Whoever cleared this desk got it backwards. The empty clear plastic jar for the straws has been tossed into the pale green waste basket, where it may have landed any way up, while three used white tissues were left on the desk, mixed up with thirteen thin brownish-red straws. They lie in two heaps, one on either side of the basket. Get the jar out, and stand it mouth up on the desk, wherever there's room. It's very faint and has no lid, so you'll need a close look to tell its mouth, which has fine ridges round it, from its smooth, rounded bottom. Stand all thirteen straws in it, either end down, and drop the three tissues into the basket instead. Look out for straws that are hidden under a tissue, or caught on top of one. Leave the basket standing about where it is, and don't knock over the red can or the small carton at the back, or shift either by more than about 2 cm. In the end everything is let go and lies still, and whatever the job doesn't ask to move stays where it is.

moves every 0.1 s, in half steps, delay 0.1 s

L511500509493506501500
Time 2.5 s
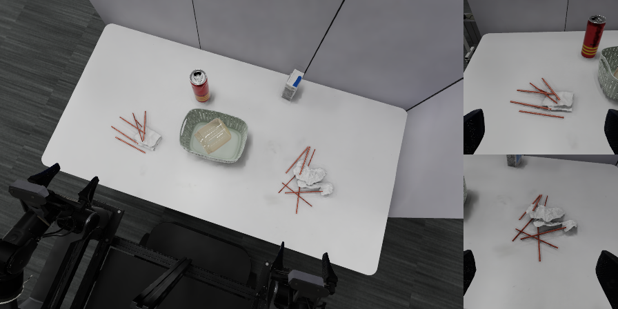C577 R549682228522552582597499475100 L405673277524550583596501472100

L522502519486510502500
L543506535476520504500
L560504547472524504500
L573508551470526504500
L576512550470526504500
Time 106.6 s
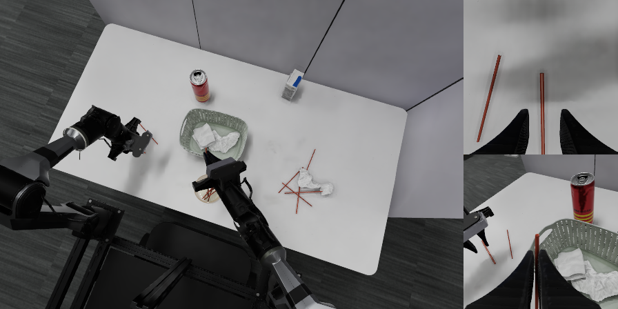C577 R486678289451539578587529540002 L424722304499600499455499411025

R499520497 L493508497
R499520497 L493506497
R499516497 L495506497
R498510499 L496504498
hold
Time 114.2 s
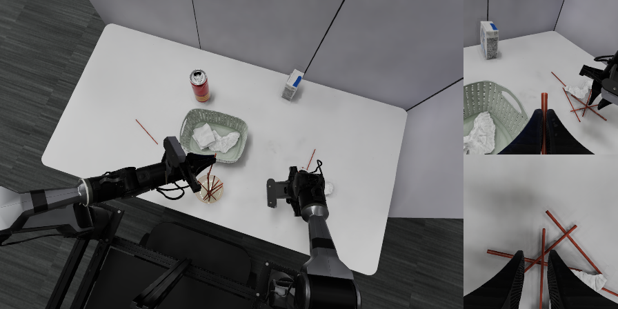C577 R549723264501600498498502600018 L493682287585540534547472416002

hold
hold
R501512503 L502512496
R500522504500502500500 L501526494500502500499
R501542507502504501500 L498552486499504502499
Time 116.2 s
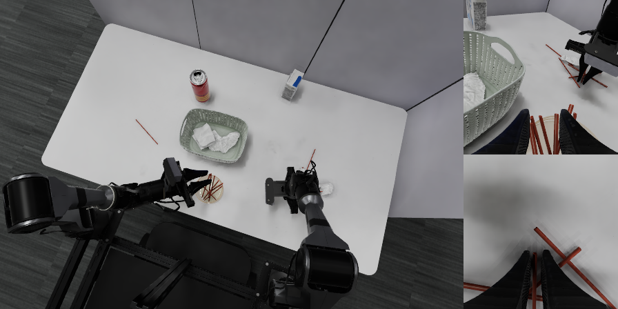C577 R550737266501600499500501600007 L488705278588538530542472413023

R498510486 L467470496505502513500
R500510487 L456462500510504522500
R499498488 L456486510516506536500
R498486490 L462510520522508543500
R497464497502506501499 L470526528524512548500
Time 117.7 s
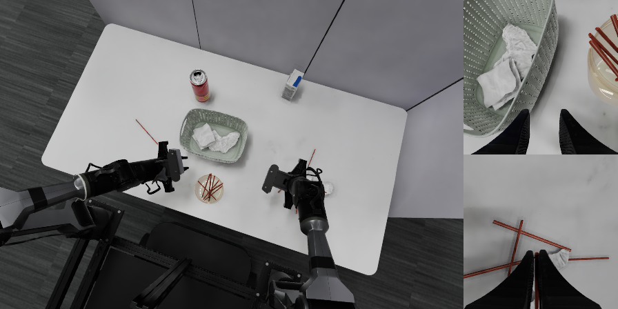C577 R547714275503596526538474589002 L469708290551581530512528405023

R457418551542534524499 L446524532504526548500
R449420549542534528499 L442524535502530547500
R444422549541532530499 L439524536501532547500
R438428544540530534499 L437524537499536546500
R433432540538528537499 L436524539497536545500
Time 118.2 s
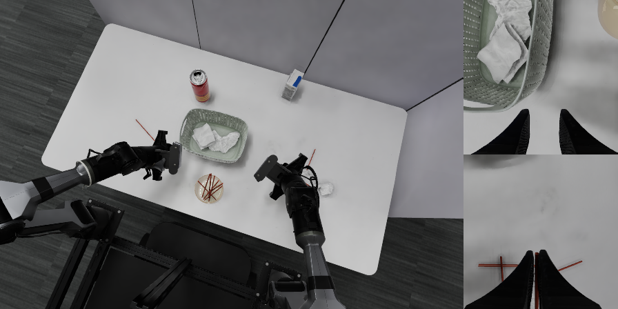C577 R539702284499588548561463570002 L460712297531591526485531406023

R427438535534526540499 L434526538494538541500
R423440533533524544499 L433526540491538540500
R419442528529522547499 L431528541487542538500
R416442525528520548499 L428530542485542537500
R411444521527518552499 L427532539483542532500
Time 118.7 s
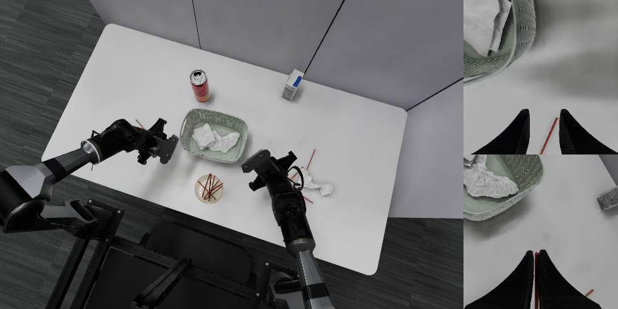C577 R527695290490578562578467554002 L450716305515597518457523413024

R409446515524516553499 L426532536480542528500
R409446511521514554499 L432528528480538524500
R409444506521512556499 L439524522480532519500
R411444501519510555499 L453518511483524514500
R418446497515508553499 L463514505486516511500
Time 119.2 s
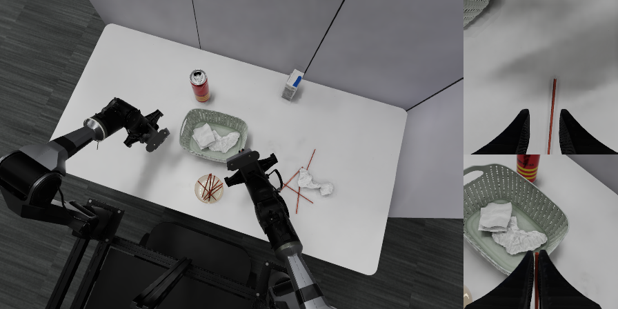C577 R508688292473563573591491541002 L438722314503600506431506428024

R440454497512506541499 L475508497490508508500
R449456496510504535499 L483504494491504505500
R454460494509502533499 L486502491494502504500
R455460492507502532499 L486502491494500504500
R465464495507502528499 L487504490494498504500
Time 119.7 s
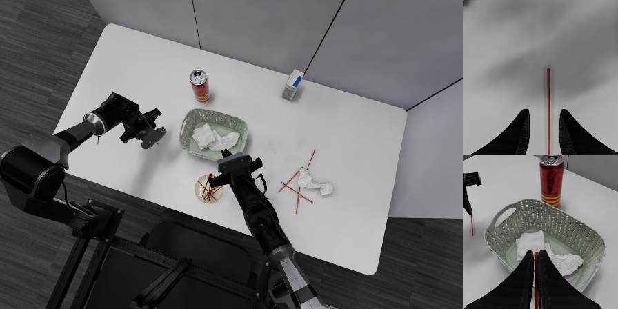C577 R497683291462552577592512537002 L435723315501600503427503432024

R471466496508500521499 L489504491494498504500
R474470495507498519499 L491502491494500504500
R474470495508498517499 L493502492
R474470495506498516499 L495502496
R478472496507498514499
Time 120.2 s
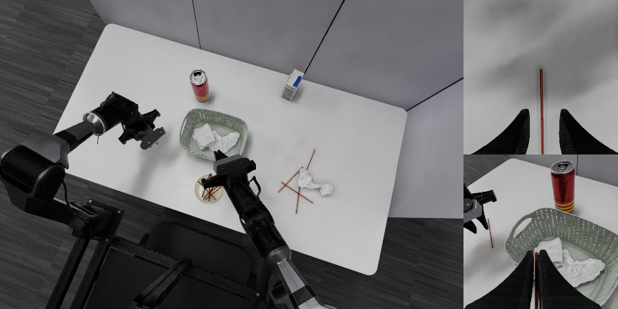C577 R493681290457547577590523536002 L434724314499600500427500431024

R480472495507498514499
R478472494506498516499
R482474496506498511499
R486476498507498508499
R492478498506498505499
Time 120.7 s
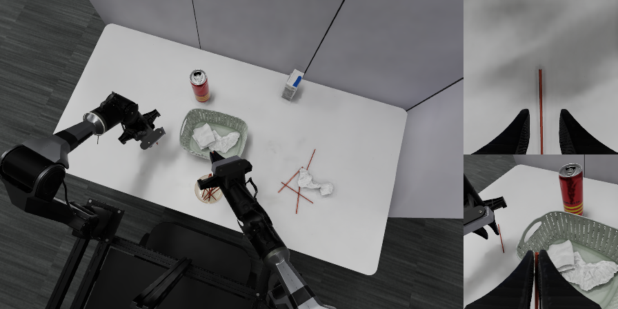C577 R490680289454544577589529536002 L434724314499600500427499431024

R494478499507498503499
R494480499506500505499
R494480499506500505499
R496482500505500504499
R498486499
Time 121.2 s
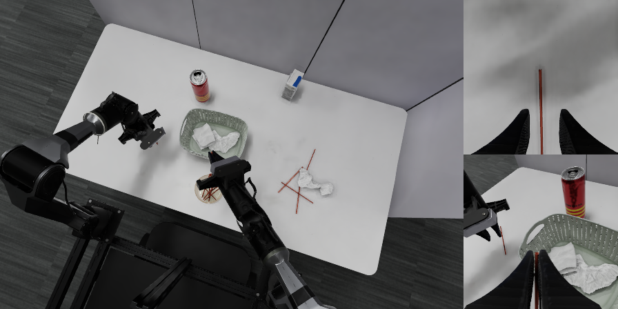C577 R489679289454543578588529537002 L434724314499600500427499431024

R498488499
R498490499
R497494501
R499496502
R499496502
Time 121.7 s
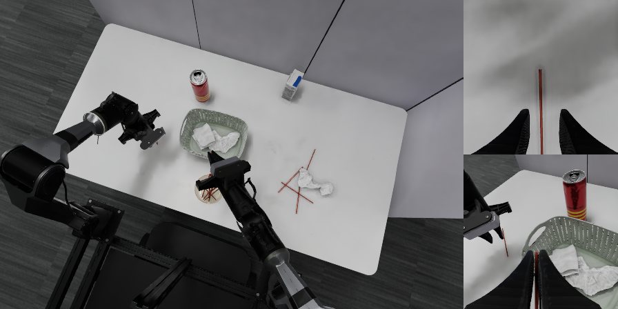C577 R489678289453542578588530537002 L434724314499600500427499431024

hold
hold
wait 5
R499514497 L504512500
R496528494500498500499 L506522501
R493554486 L511542501500498500500
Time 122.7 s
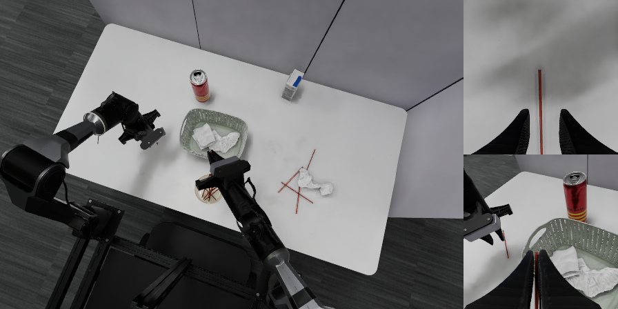C577 R489677289453541578588530537002 L434724314499600500427499431024

R491580481498496499499 L513556500
R493596472497494497499 L512560497
R495596469496494498499 L509556495
R497588463498494499499 L506546496
R499582460500494500499 L505538498
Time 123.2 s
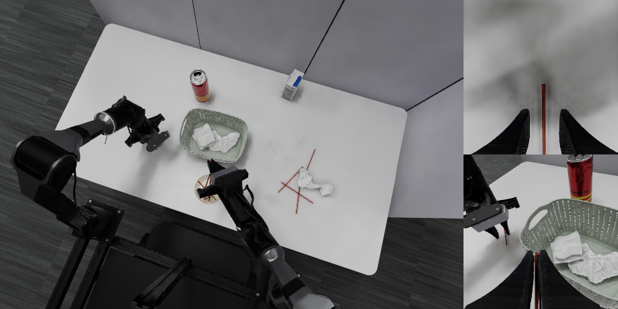C577 R488691285451540577587530540002 L435734314499600499428498431024

R501568461500494500499 L503526497
R502558463 L503520497
R502542472 L502512496503498499491
R503534479496496498499 L503510495502498501491
R504524486496498498523 L500510491500498500488
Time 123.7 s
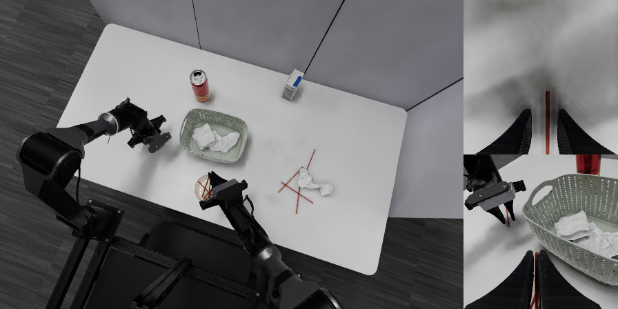C577 R487700278448539576585530543002 L436738315499600500428500431018

R504520491496500498523 L498510490499498502493
R503518493496498498516 L496510489497500501494
R503518493 L495510487
R508506488 L495510487497500501495
R508494482 L495510487
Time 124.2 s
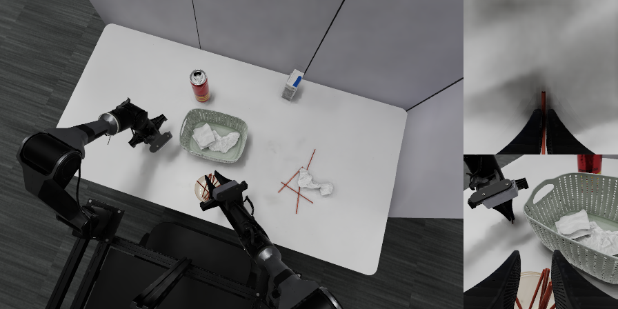C577 R487701278448539576585529544024 L436738316500600502428502430002

R531480481491504491500 L494510489
R550472481486506483500 L494510489
R571498493477512474500 L496498489
R581520506471514467500 L496486489
R585538513466514464540 L506466492500492500499
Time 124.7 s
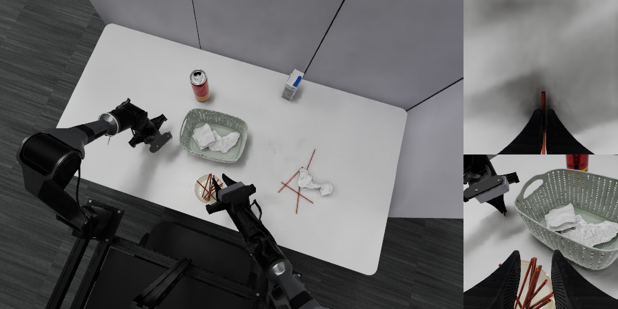C577 R495697276454549574589525539024 L436738315500600502428502430002

R585544511466514464540 L517444497503484497499
R586542504463510465540 L539428511512472488499
R586540500462510467520 L557420524521464483499
R588540496460506468508 L568420529523460478499
R587540492456506471500 L572422526522456475499
